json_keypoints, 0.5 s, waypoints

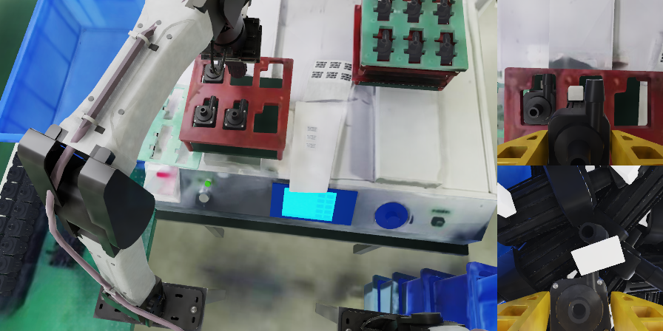R 53 -514 316, -2 -5 -100, -98 -19 2, 41. L 441 109 371, 40 3 -91, 3 -100 -2, 39. Camera 54 6 880, 32 9 -94, 13 -99 -6
{"right": {"points": [55.0, -507.7, 435.7, 83.1, -508.1, 315.1, 23.4, -519.5, 316.6]}, "left": {"points": [392.9, 105.9, 480.8, 442.3, 79.5, 370.6, 440.4, 139.0, 371.5]}}

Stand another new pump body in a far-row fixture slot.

{"right": {"points": [55.9, -504.7, 442.6, 67.7, -512.4, 323.0, 48.1, -516.4, 323.1]}, "left": {"points": [392.2, 100.6, 480.5, 441.9, 92.8, 371.0, 441.5, 112.8, 371.3]}}
